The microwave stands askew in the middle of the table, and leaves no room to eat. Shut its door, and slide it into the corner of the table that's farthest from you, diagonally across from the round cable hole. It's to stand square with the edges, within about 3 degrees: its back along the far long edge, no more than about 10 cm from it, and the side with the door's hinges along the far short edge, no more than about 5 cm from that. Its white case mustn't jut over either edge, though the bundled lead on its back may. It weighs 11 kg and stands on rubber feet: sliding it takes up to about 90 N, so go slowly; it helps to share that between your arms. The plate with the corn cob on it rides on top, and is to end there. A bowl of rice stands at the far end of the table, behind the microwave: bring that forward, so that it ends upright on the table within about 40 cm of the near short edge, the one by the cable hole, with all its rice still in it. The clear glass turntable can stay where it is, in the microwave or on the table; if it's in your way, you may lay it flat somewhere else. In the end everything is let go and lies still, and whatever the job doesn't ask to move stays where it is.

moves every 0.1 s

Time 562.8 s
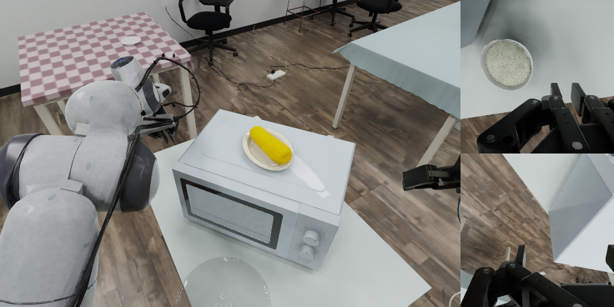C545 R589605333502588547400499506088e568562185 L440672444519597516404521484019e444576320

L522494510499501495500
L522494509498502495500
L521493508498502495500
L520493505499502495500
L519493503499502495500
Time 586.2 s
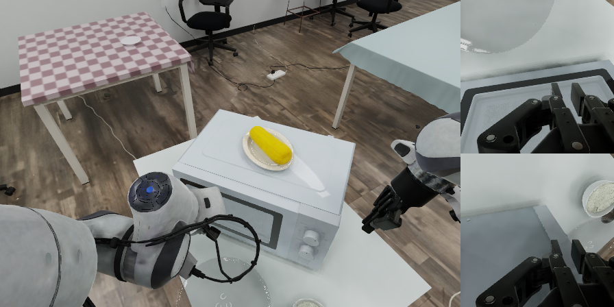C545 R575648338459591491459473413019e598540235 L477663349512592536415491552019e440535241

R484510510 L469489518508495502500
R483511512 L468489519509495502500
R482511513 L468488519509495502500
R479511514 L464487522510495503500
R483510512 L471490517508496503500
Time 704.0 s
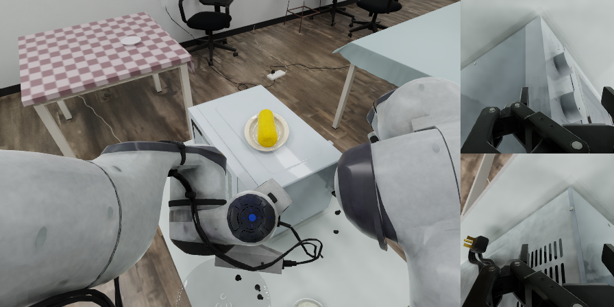C545 R576675392444580521467502406082e555556298 L508658352503584554401496512082e445535252

R498502504 L501505499
R499504509499502500500 L499507502498496497500
R500507513498503500500 L496509506496495496500
R498503518499503501500 L492506511497495497500
R496500523499504501500 L490503514498495497500
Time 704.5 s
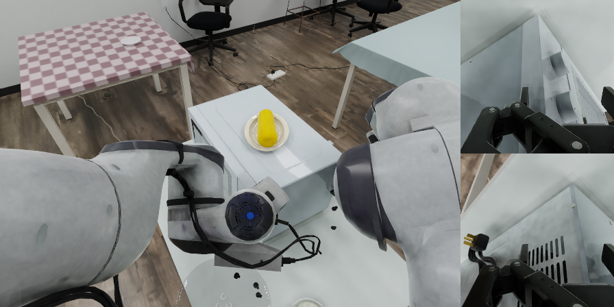C545 R575675393444580522467503406082e555556298 L506658354503584554400497509082e445535252

R495498524500505502500 L491500516499495498500
R495497524500505502500 L490497518499495498500
R493494527501506503500 L487495521500494498500
R491491531501506503500 L483492525501493499500
R462439576510513514500 L432454565509480502500
R433388621518520525500 L381416604517467505500
R433386622518520525500e509496498 L379413606517467506500
R500500500500500500500 L500500500500500500500
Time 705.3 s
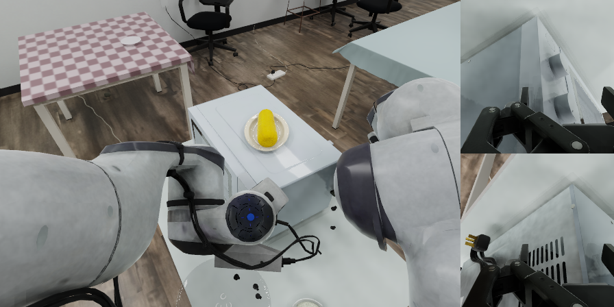C545 R575675393443579523465503406082e555556298 L505659353501584554400497508082e445535252

R500500500500500500500 L500500500500500500500
R503504495 L508504494
R503504495 L506504495
R503503496 L504504497
R502502497 L501503499
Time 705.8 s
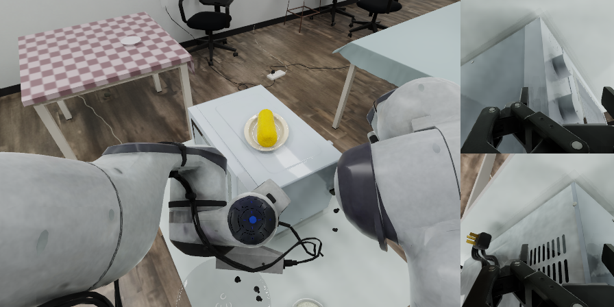C545 R575675393443579524465503406082e555555298 L507659352502584554400497509082e446535252

R502502498 L499503500
R502501498 L499503500
L499503500
L499503500
L499503500
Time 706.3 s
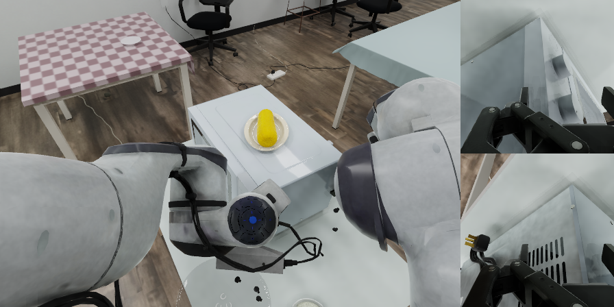C545 R575675392443579523466503406082e555555298 L507659352502584554400497508082e446535252

L499503500
L500503500
L500503500
hold
hold
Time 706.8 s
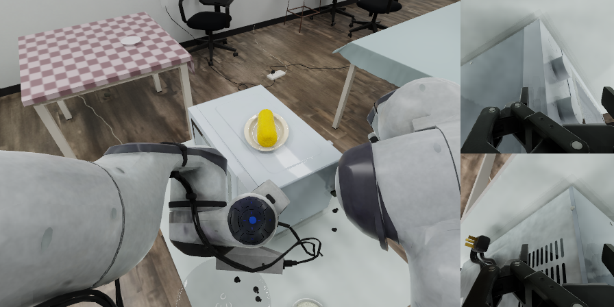C545 R575676392443579523466502406082e555556298 L506660352502585553400497508082e446535252

R498498509499501500500 L496498509499500499500
R496497517 L491495518499499498500
R495493521499502500500 L489492521
R494492522499503501500 L489490522500499499500
R500500500500500500500 L500500500500500500500
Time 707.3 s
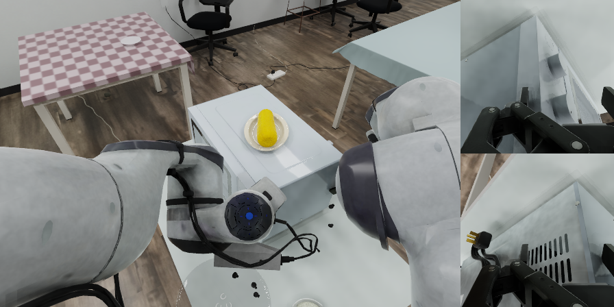C545 R574675394443579523467503406082e555556298 L505659354501585553400497507082e446535253

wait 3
R496495508499502500500 L494494509500499499500
R493490517499504500500 L487489518
R488481528501506502500 L478479530503496499500
R482473539503508504500 L468470541505493500500
R464440572509513510500 L431437573512483502500
R446407606515519516500 L394404605519473504500
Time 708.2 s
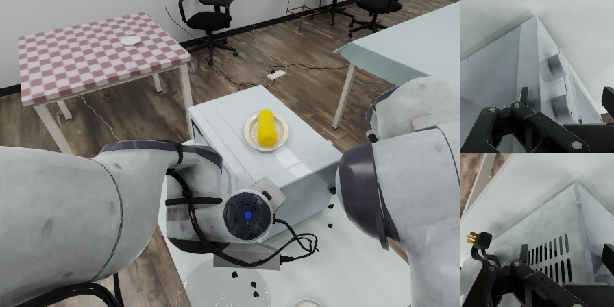C545 R575675394443579523466503406082e555555298 L505659354502585553400498506083e446535253

R446407606516518516500e503495496 L394404605519473504500
R447407605516518516500e503496496 L394404606519475505500
R500500500500500500500 L500500500500500500500
R500500500500500500500 L500500500500500500500
R497504500 L515513482497504499500
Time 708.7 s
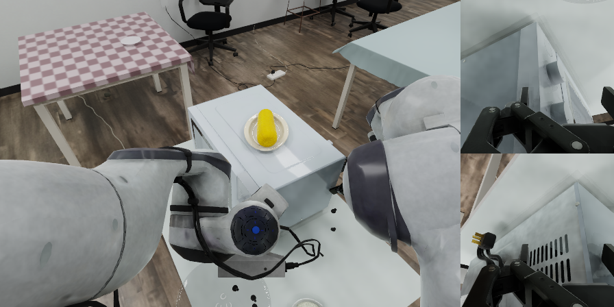C545 R575674394445579527462505408082e556554296 L505661349499584554400498501082e446535251

R497504500 L515514478497504500500
R497504500 L509507486
R499503501 L503502494
R499503501 L501500497
R499503501 L501500497
R498504501497499499500 L498490511499503498500
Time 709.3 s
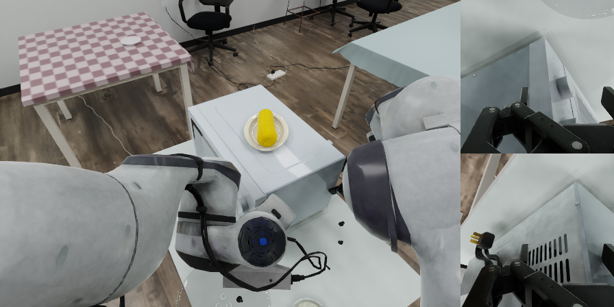C545 R574675394444579526463505407082e556554296 L508664345500585553400498504082e447535252

R498504501495498499500 L494480526498505497500
R499504502495498498500 L492480529498505497500
R500503503495499499500 L492483527499504498500
R500499508496501500500 L493487520501501499500
R499497512497502501500 L495489516
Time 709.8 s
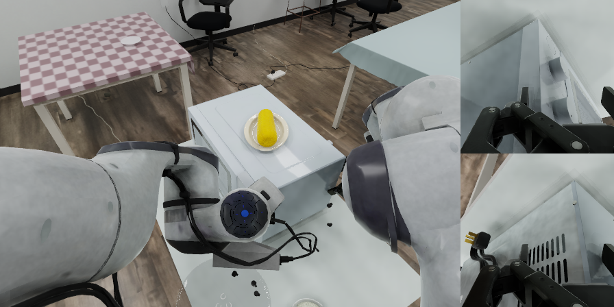C545 R573675393445580524465504406082e556554296 L505660353503585552400500507082e446535253

R497494516498503501500 L494488516501499500500
R495491520499503502500 L491487518502498501500
R490482531501505503500 L481479528503495501500
R485473542503507505500 L470471539505492502500
R468440576509512511500 L431440569512482505500
R451407610515518517500 L392409600518472507500
R451406610516518517500e503500501 L392410600518472507500
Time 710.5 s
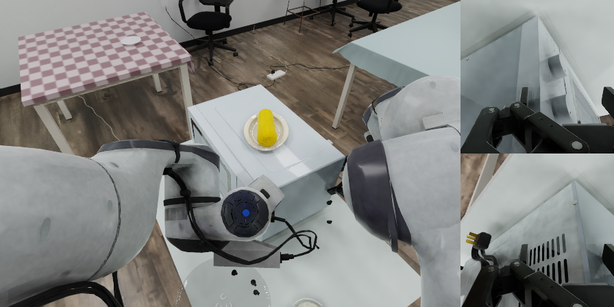C545 R573675394444579525464504407082e556554297 L505660353502585553400500505082e446535253

R500500500500500500500 L500500500500500500500
R500500500500500500500 L500500500
R497502502 L492493513
R495497509 L494494511
R496497508 L497495507
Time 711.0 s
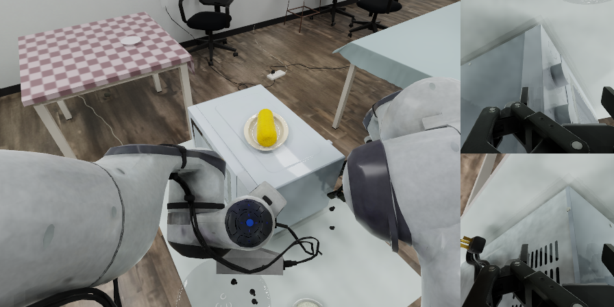C545 R573677392444579524465504406082e557554297 L505661351502585553400500504082e446535253

R499498506 L499496506
R500498505 L499496506
R501498505 L499496506
R501498505 L499496506
R501498505 L499497504
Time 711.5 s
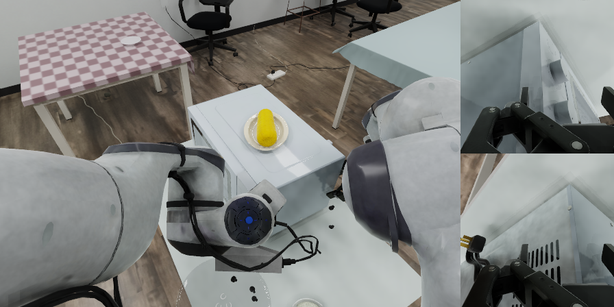C545 R573677392444579525465504406082e556554297 L505660352502585553400499505082e446535253

R501498504 L500498502
R500499503
R500500502
R500500502
hold
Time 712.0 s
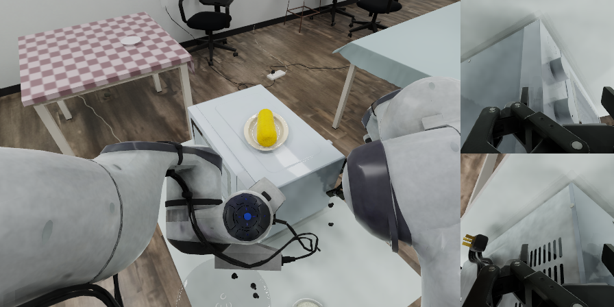C545 R573677393444579525464504407082e556554297 L505660353502585553400500505082e446535253

R500498509498501500500 L498496508
R500495515497501500500 L496492517500501500500
R499493518 L493489520
R497489523499501501500 L491489520501499501500
R492479535502502502500 L480481530504494501500
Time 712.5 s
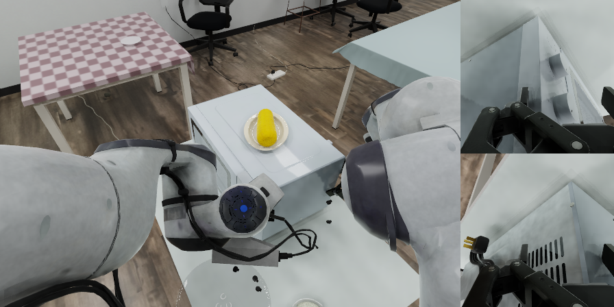C545 R573676393444579524462501407082e556555297 L505659354503585552400499508082e445535253

R487468546505504503500 L470473541506490502500
R470429581512510510500 L430442572513480504500
R454391617519516516500 L391412602519470507500
R454390616519516516500e507496497 L391412602519470507500
R500500500500500500500 L500500500500500500500
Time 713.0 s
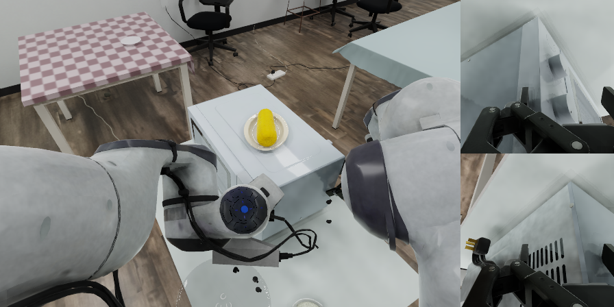C545 R573677393443578525460501408082e557555297 L504659354503585552400499507082e446535253

R500500500500500500500 L500500500
R497504499
R497504499
R497504499
R497504499
R497504499
R493498508500499499500 L493495508501499501500
R489491518501497498500 L486490518502498501500
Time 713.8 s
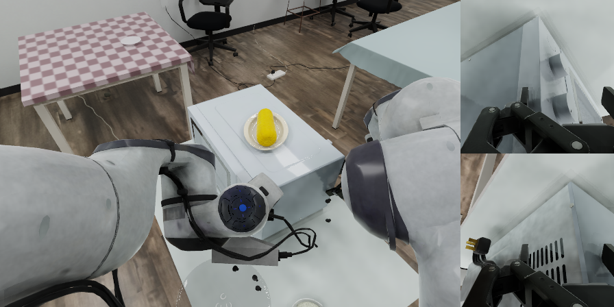C545 R573677394443578526460501408082e557555297 L504659355503585552400500507082e445535253

R485482530503499499500 L477481528504495502500
R481472542505501501500 L468473539506492502500
R467434578512508507500 L430442570512481504500
R453396614519515514500 L393411602518472506500
R453396614519515514500e505496497 L393411601518472506500
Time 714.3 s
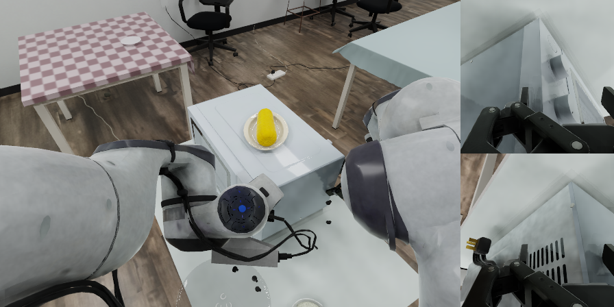C545 R573677393443578526460501409082e556555297 L505659354504586551400500508082e445535253

R500500500500500500500 L500500500500500500500
R500500500500500500500 L500500500
R494491514 L504501497
R495495507 L502502497
R497500501 L502502497
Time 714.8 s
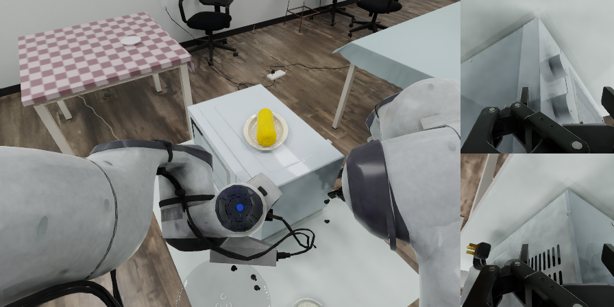C545 R574678392444578526459501409081e557554297 L504659355504586552400500508082e445535253

R498501499 L502502497
R498501499 L501502497
R497496510499497499500 L498499503
R496490521499494498500 L494497508501499501500
R495488524499495499500 L491494512
R496490521499497499500 L489491516502497501500
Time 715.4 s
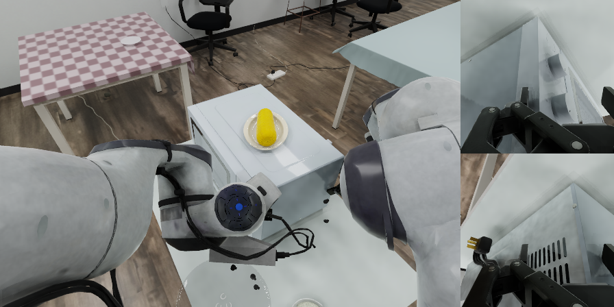C545 R573676394444579524462501408082e556555298 L504659355504586552400500508082e445535253

R490480532502501502500 L480482526504494502500
R485469543505504504500 L471474537506491502500
R465432577511509511500 L435443569512482504500
R445394610517515518500 L399412601518472506500
R445393610517515518500e508495496 L399412600518472506500
R446393609517513517500e508495496 L400412600518474506500
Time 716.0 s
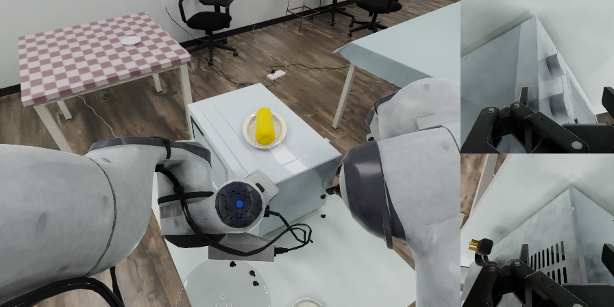C545 R574677394442577528458501409082e556555298 L501658357501585552400499505083e445535253

R500500500500500500500 L500500500500500500500
R500500500500500500500 L500500500
R501513488
R501512489
R501509493
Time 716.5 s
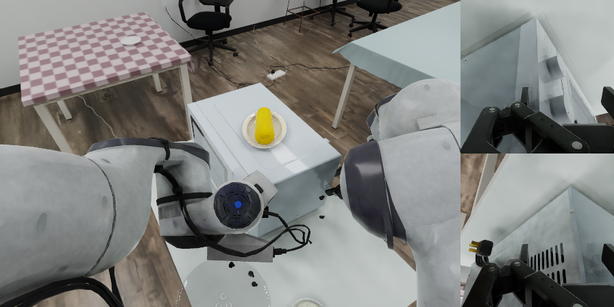C545 R573678394442576528457500410082e557555298 L501659356501585552400499505082e445535253

R502506496
R503504498
R503504498
R503504498
R502504498
R501503498
